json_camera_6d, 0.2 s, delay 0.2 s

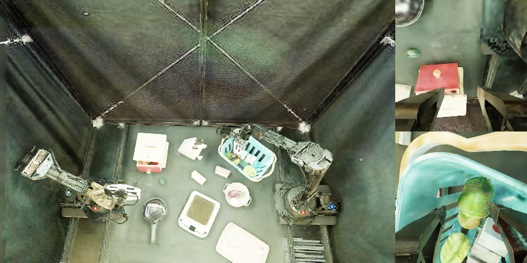R 179 119 1253, -34 64 68, 28 -63 73, 58. L -309 234 1099, -3 -8 100, -99 -11 -3, 46. Camera 1259, 0 -43 -90
{"right": {"position": [0.179, 0.119, 1.253], "rotation": [-0.897, -0.441, -0.033, 0.281, -0.625, 0.728], "gripper": 0.058}, "left": {"position": [-0.309, 0.234, 1.099], "rotation": [-0.109, 0.991, 0.079, -0.994, -0.107, -0.035], "gripper": 0.046}}

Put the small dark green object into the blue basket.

{"right": {"position": [0.183, 0.105, 1.230], "rotation": [-0.897, -0.441, -0.037, 0.279, -0.629, 0.725], "gripper": 0.058}, "left": {"position": [-0.310, 0.234, 1.100], "rotation": [-0.109, 0.991, 0.078, -0.994, -0.107, -0.035], "gripper": 0.046}}
